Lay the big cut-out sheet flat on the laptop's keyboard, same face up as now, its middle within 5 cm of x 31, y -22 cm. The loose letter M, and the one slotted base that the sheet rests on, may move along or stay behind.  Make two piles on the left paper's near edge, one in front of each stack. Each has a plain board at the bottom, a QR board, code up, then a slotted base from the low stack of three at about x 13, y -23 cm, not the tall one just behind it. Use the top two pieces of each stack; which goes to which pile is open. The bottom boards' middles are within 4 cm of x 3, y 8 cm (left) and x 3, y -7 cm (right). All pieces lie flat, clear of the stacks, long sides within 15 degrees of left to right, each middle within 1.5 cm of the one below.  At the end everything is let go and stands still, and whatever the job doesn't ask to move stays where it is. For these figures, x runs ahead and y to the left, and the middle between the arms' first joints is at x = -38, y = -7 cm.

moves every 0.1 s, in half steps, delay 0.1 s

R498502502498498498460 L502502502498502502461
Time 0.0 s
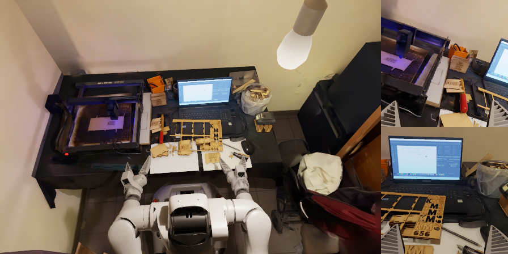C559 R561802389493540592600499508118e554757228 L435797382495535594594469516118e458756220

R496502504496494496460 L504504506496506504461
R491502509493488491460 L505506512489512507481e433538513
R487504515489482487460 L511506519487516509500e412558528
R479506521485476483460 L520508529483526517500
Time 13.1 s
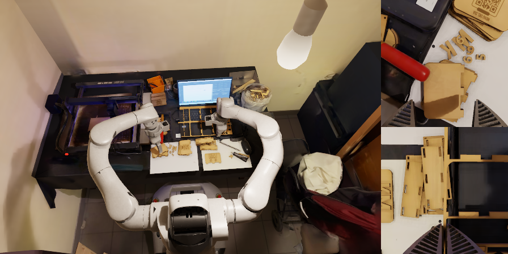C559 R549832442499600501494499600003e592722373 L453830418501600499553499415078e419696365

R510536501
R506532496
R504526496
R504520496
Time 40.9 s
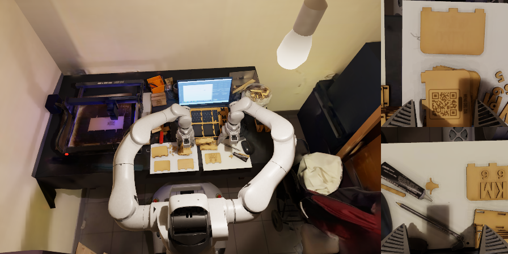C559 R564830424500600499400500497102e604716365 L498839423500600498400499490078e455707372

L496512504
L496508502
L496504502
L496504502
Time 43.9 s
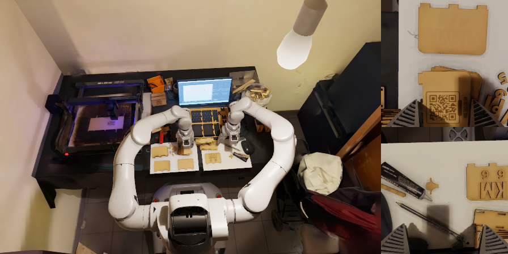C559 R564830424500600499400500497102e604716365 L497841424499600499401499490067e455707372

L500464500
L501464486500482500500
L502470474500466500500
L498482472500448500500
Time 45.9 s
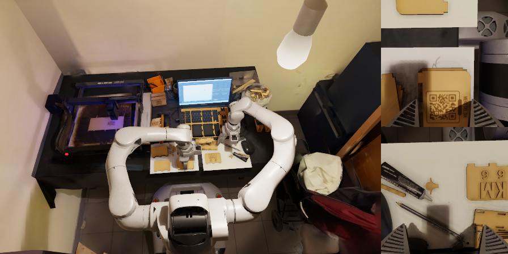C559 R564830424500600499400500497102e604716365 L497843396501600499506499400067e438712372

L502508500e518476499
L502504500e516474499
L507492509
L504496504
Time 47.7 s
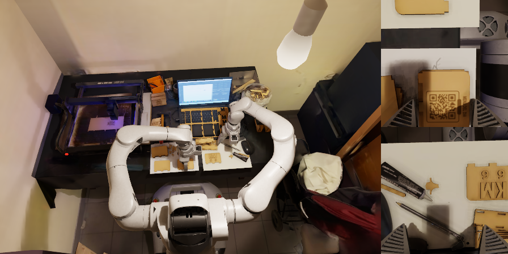C559 R564830424500600499400500497102e604716365 L497844395501600499506499400075e440709372

L500462500
L500440498e503436490
L497438514500516500504e515414485
L501440540504532498500
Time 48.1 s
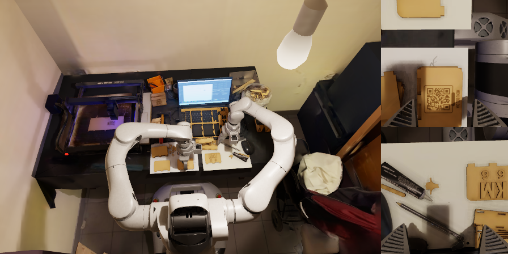C559 R564830424500600499400500497102e604716365 L496836396500600498502498400076e441701371

L507456543502554498500
L505476542502570498500
L507486541500574498500
L507490545500574500500
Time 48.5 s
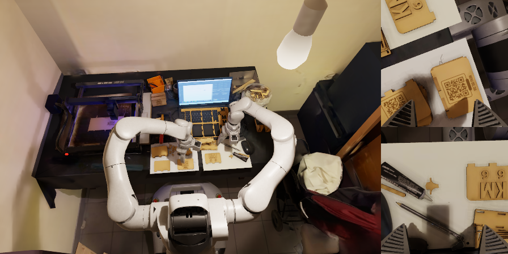C559 R564830424500600499400500497102e604716365 L496831405500600499459499409078e444691368

L505492544500574500500
L505494542500574500500e500520506
L501496544498574500500e499530510
L500502536496572500500
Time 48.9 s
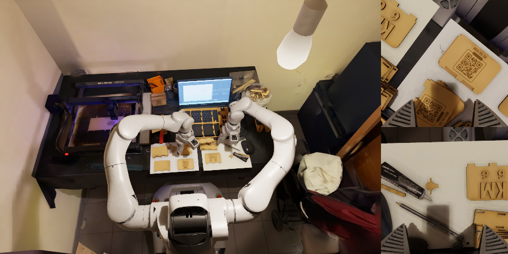C559 R564830424500600499400500497102e604716365 L497829416500600500418500443078e447692369

L500504532498570500500
L498508526498568500500
L499512520498546500500
L503518516498526500500
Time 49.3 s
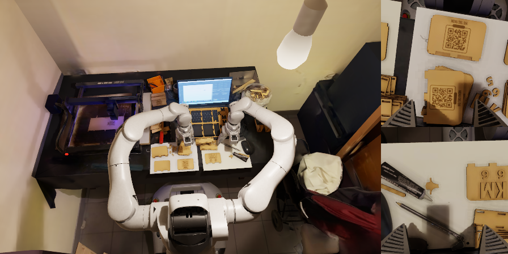C559 R564830424500600499400500497102e604716365 L497829423500600500401500484078e450698370

L503518508498512500500
L502516498
L502510496
L500506496
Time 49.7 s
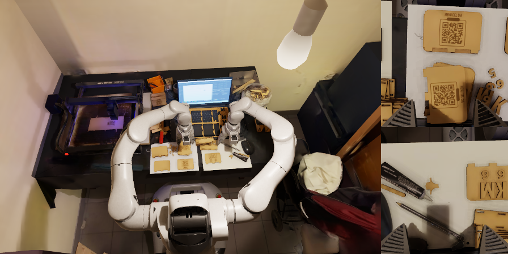C559 R564830424500600499400500497102e604716365 L497831424500600499401500489078e453702371

L500504498
L500504498
L498504498
L498504498
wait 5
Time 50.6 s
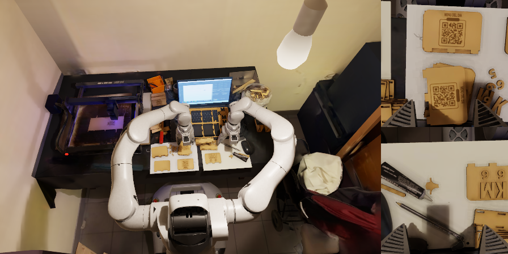C559 R564830424500600499400500497102e604716365 L497832424500600499401499489078e453702371

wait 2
L500506500
L500510500500496500500
L498522502500490500500
L496532502500486502500
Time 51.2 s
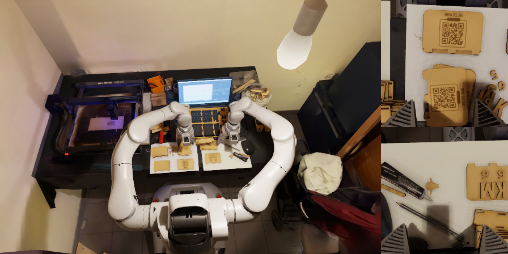C559 R564830424500600499400500497102e604716365 L497834424500600499401500487078e453704371

L496538498500490502500
L498536498
L498526500
L496520502
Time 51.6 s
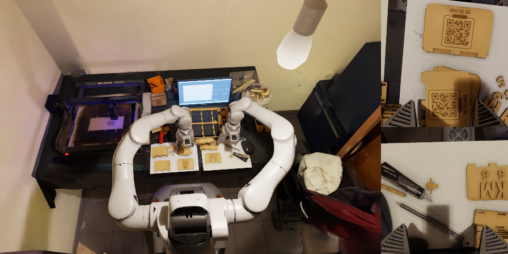C559 R564830424500600499400500497102e604716365 L497840423499600499401499483078e454707372

L496512504
L496506504
L496502504
L496502504
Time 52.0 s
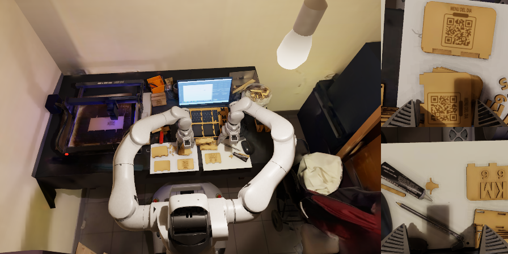C559 R564830424500600499400500497102e604716365 L497842423499600499402499483078e454708372

L496502504
L496502504
L496502504
L496502504
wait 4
L500500500500500500495
L500500500500500500495
L500500500500500500495
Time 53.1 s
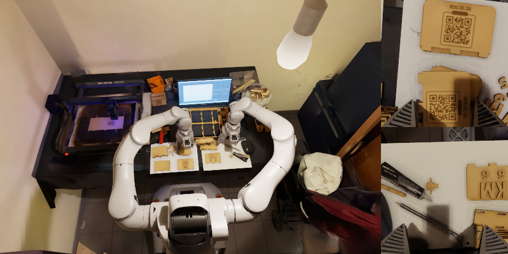C559 R564830424500600499400500497102e604716365 L497842424499600499402499482073e454708372

L500500500500500500495
L500500500500500500495
L500500500500500500495
L500500500500500500495
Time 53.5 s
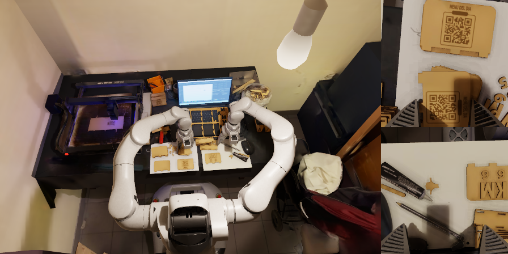C559 R564830424500600499400500497102e604716365 L497842424499600499402499482067e454708372

L500500500500500500495
L500500500500500500495
L500500500500500500495
L500500500500500500508
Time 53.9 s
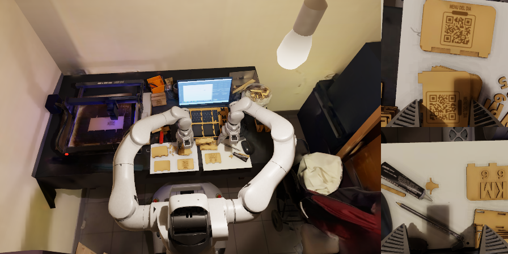C559 R564830424500600499400500497102e604716365 L497842424499600499402499482066e454708372

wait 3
L500496500
L500492500
L500474500
L500456500
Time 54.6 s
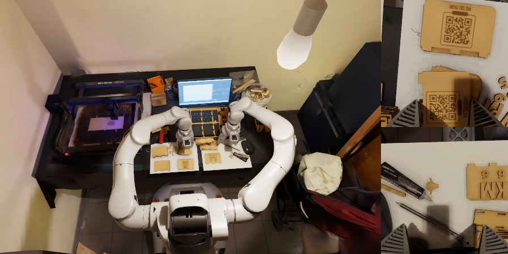C559 R564830424500600499400500497102e604716365 L496841423499600499402499483066e453707372

L481460487500478498500
L464472471500456498500
L441484460500440500500
L433490453500432502500
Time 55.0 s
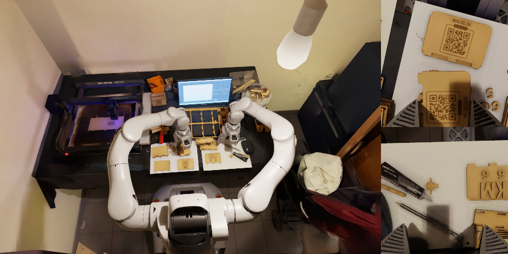C559 R564830424500600499400500497102e604716365 L491836418500600498409499458066e443699370

L431494451500428500500
L431496451502426500500e415480480
L429498451502426500500e415492478
L433498447500426500500
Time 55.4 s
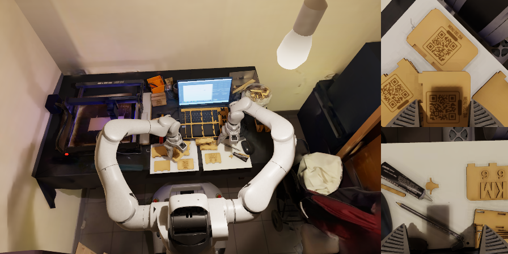C559 R564830424500600499400500497102e604716365 L477837407500600499443499418066e428694367

L433498447500428500500
L433498449500430500500
L439504452498434500500
L447512454498438500500e430550475
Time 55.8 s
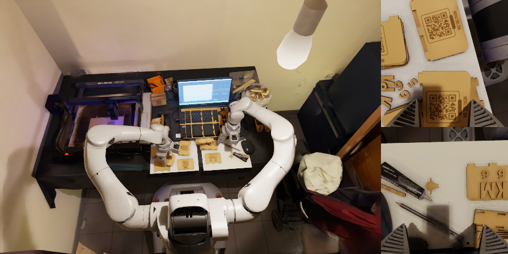C559 R564830424500600499400500497102e604716365 L464836398501600500490500400066e415697363

L466530466498464500500e455548487
L476550468496488502500
L495538484
L499526490
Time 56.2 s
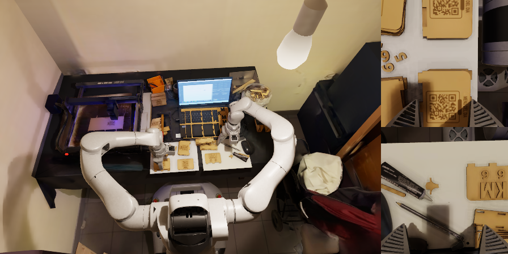C559 R564830424500600499400500497102e604716365 L459843393500600500506500400066e408703361

L502514496
L506506498
L506502500
L506500500e506490502
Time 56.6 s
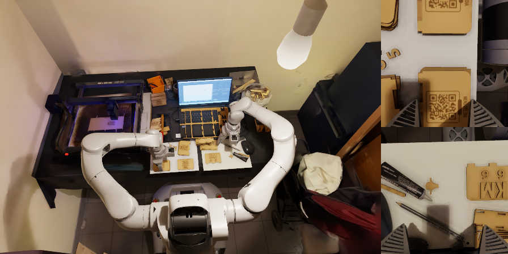C559 R564830424500600499400500497102e604716365 L459845393500600499507499400066e409705361

L506500500e506490500
L506496502
L506498500
L504498500
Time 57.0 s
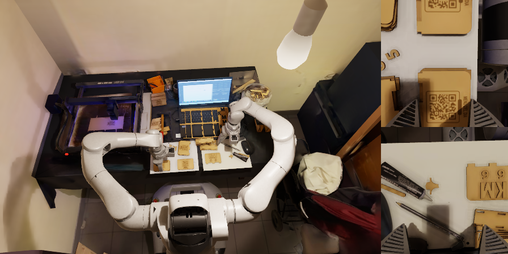C559 R564830424500600499400500497102e604716365 L459845393500600500506500400066e409704361

L504498498
L504498498
L504496498
L504496498
L504498498
L504498498
L504498498
L504498498
L504498498
L502498498
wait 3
L502498498500500498514
L502500498500500498509
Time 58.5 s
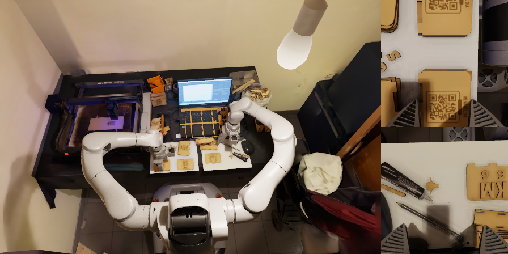C559 R564830424500600499400500497102e604716365 L460845393501600500506500400071e409704361

L500500498
hold
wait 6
R486502501 L500494500
R474506500500502500500 L500486502
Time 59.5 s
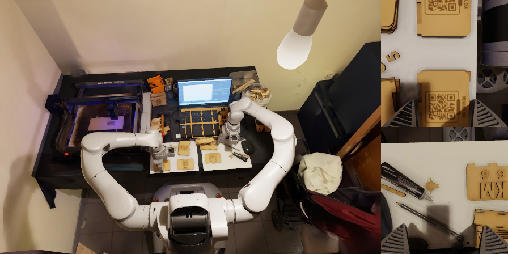C559 R563829424500600500400500497102e603716366 L460844393501600500506500400075e409703361

R442510500500506500500 L500466502
R418516496500508500500 L498448500
R402520495500508500500 L478432499
R396520497500508500500 L458424497e473436460
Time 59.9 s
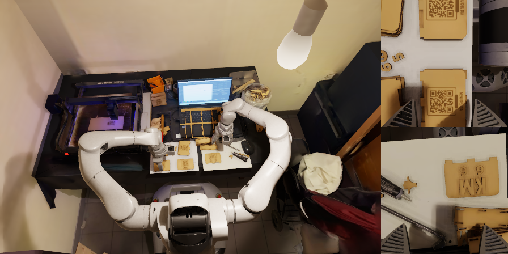C559 R549831425500600500400500503102e598717369 L459836392502600499506499400075e406698357

R418524496e460530523 L420442497e454446443
R444530496500502500500e471534514 L402458499
R478530493 L392470495
R494520496 L392472495
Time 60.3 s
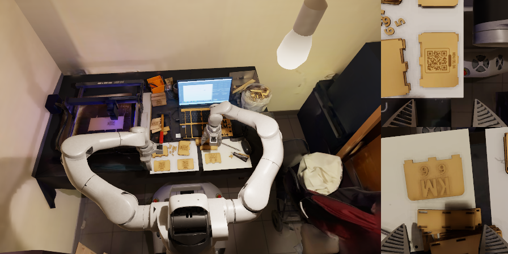C559 R537836424500600500400500505102e592721373 L439828389500600498506498400075e396690345

R498508500 L392470495
R498504500 L392470497
L406470504e450516412
L417472508e461520425
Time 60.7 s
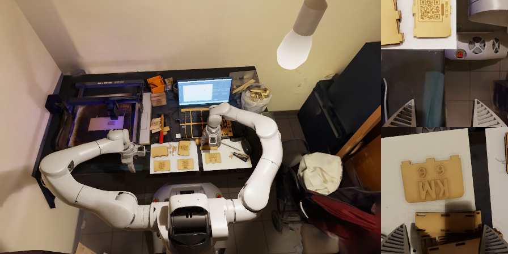C559 R537837424500600500400500505102e592722373 L416824386500600498505498400075e385690329

L444484502
L465484508
L481490507
L492494505
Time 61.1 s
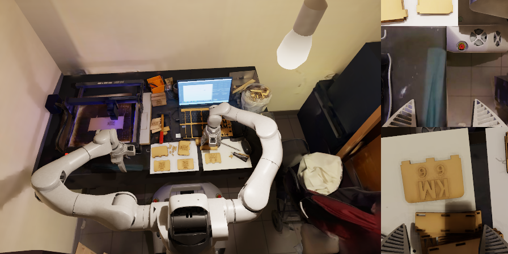C559 R537837424500600500400500505102e592722373 L408822385502600499506499400075e381692320

L496498504
L496500502
L496500502
L496500502
L496500502
L496500502
L496500502
L496500502
hold
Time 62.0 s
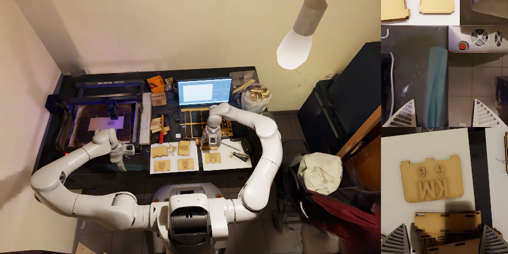C559 R536837424500600500400500505102e592722373 L408822386502600500506500400075e380692319

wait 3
R500506500
R500510500
R500518500
R500526500
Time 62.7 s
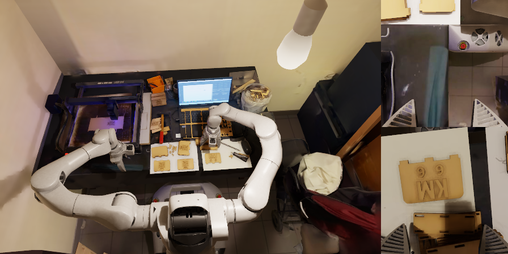C559 R536839424500600500400500505102e591723373 L407822386501600500507500400075e380692319

R500530498
R502530498
R502522498
R504516498
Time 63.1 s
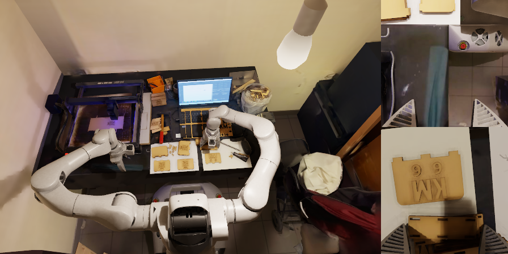C559 R536844424499600500400499505102e590725373 L408822386501600500507500400075e380692319

R504510498
R504508498
R504504498
R506504498
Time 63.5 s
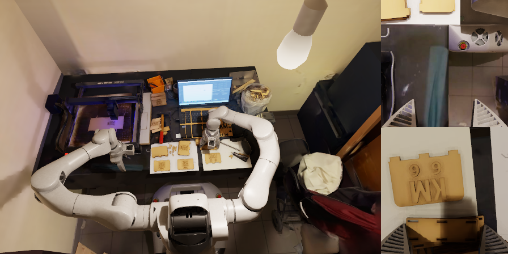C559 R535845424499600500400499505102e590726373 L408822386501600500507500400075e380692319

R506502498
R504502498
R504502498
R506502498
R506502498
R504502498
R504502498
R506502498
R506502498
R506502498
R506502498
R506502498
R504502498
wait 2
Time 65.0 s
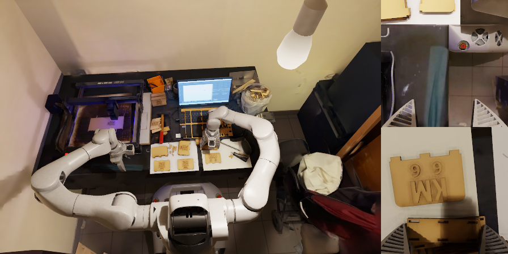C559 R536845424499600500400499505102e590726373 L407822386501600500507500400075e380692319

hold
R502500500498500500495
R502500500498500500495
R498500496500500500495
R496500496500500500495
R498500498500500500495
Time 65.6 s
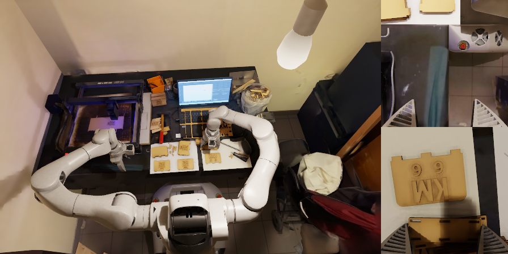C559 R536845424500600500400500505096e590727373 L407822386501600500507500400075e380692319

R498500500500500500495
R500498500500500500495
R500498500500500500495
R498500500500500500509
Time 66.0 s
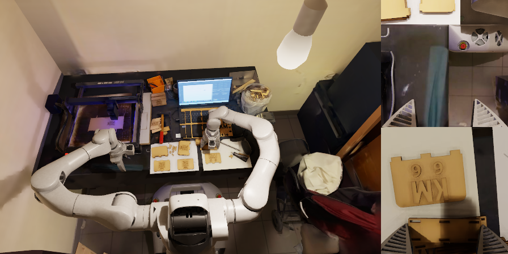C559 R536845424500600500400500505096e590727373 L407822386501600500507500400075e380692319

hold
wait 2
R500496500
R500492500
R500478500
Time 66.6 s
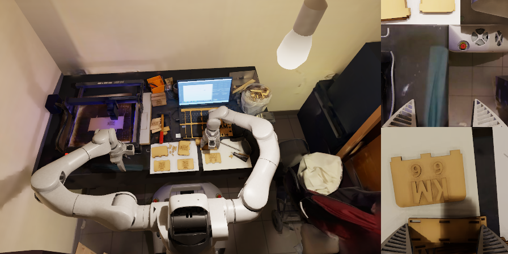C559 R536845424500600500400500505096e590726373 L407822386501600500507500400075e380692319

R498464500
R485452491
R469444480500498502500
R440462464500494502500
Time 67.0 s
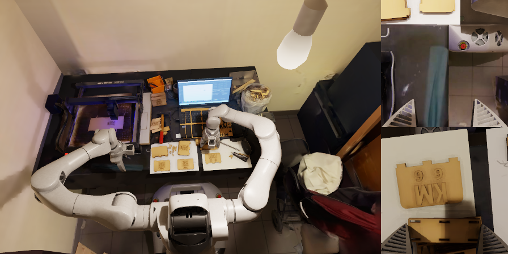C559 R534838421500600499400500505096e590723374 L407822386501600500507500400075e380692319

R417484448502492500500
R404496433502490500500
R400498431500490502500
R400500431500490502500
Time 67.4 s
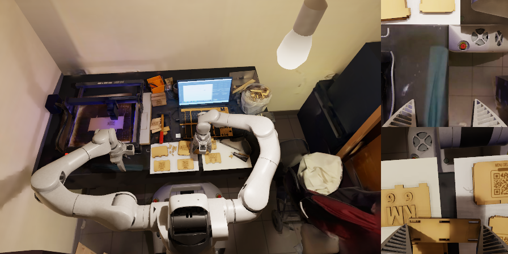C559 R517836410500600500400500499096e586721375 L407822386501600500507500400075e380692319

R403502429500490500500
R414510432500492500500
R426518441500492500500
R456530463
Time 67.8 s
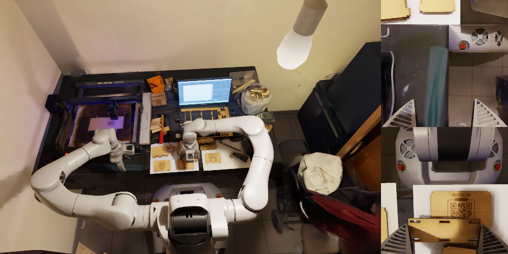C559 R500838398500600501400500494096e577722378 L407822386501600500507500400075e380692319

R479540483
R494532496
R498522496e490498501
R498512500e492490501
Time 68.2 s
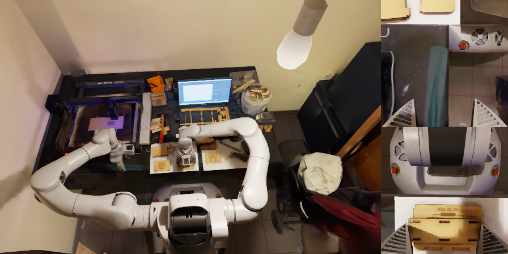C559 R498845395500600500400500493096e573725379 L407822386501600500507500400075e380692319

R496500504
R498498504
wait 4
R500498500500500500514
R500500500500500500507
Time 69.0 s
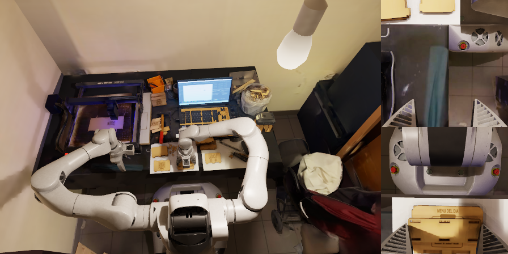C559 R498845395500600500400500493101e573724379 L407822386501600500507500400075e380692319

hold
hold
hold
hold
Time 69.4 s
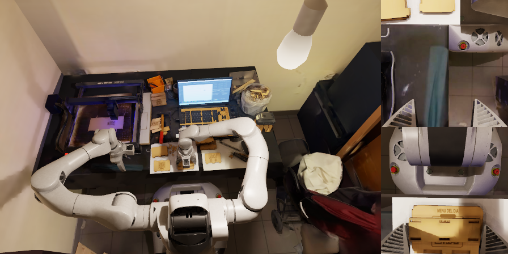C559 R498845395500600500400500493103e573724379 L407822386501600500507500400075e380692319

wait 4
R500492500
R500486500
R502464502
R504446504
R532454530
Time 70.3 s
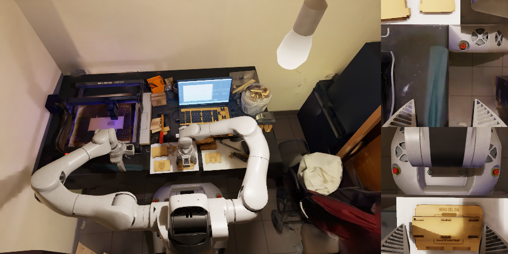C559 R498839396500600500400500493103e575721379 L407822386501600500507500400075e380692319

R564470554
R587484574500498500500
R593490578
R597494579500498500500
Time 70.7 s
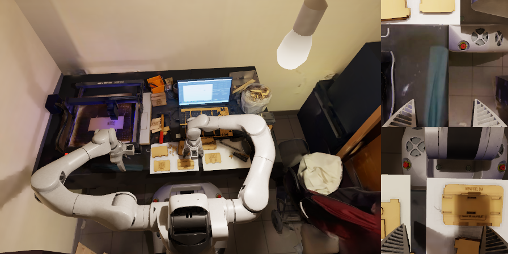C559 R513836408500600499400500492103e582718377 L407822386501600500507500400075e380692319

R597494579
R589494572502498500500
R582496564
R561508542
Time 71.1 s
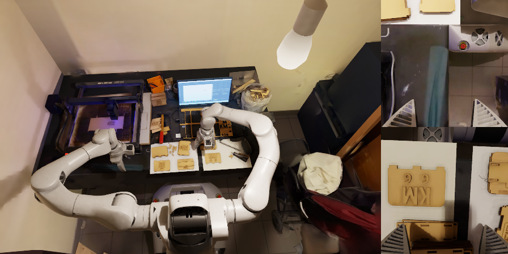C559 R531834423499600500400499490103e587719375 L407822386501600500507500400075e380692319

R542518527
R521518509
R510516501e498520500
R502510496e500516500
